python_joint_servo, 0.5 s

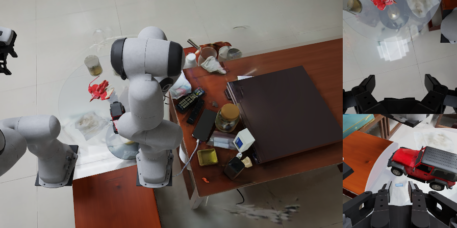R joints -15 4 10 -163 42 123 144, 208 -141 64, -43 62 -66, 80 60 4, 29. L joints 8 -46 10 -147 9 102 59, 292 359 370, 0 2 -100, -100 1 0, 85. Camera -391 -327 1260, 45 1 -89, 0 -100 0
right.servo_j([-0.264, 0.068, 0.174, -2.849, 0.741, 2.145, 2.515])
right.gripper.move(0.029)
left.servo_j([0.137, -0.811, 0.179, -2.572, 0.150, 1.776, 1.029])
left.gripper.move(0.085)

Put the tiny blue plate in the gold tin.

right.servo_j([-0.229, 0.126, 0.206, -2.871, 0.807, 2.229, 2.526])
